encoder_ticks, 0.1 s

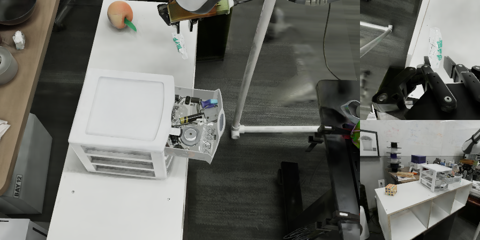R joints -12 35 -17 -98 11 134 39, 606 -310 78, 2 -3 -100, 96 29 1, 31. Camera 566 360 846, 4 -45 -89, -100 -7 0
1915,2449,1850,928,2178,3577,2491,31

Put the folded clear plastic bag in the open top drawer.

1900,2489,1857,980,2198,3545,2507,32
